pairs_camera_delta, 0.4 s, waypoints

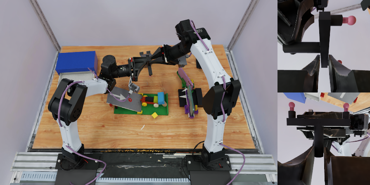R 58 -145 871, -70 29 65, 15 95 -27, 16. L 39 -152 921, 99 -14 4, 0 27 96, 12. Camera 958, -2 -52 -85

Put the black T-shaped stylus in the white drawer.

R: position x=+0 y=+0 z=+0 rotation rx=-0.3 ry=+0.3 rz=-0.2 grip=+34 | L: position x=+0 y=+0 z=-1 rotation rx=-0.2 ry=-0.4 rz=-0.3 grip=-12
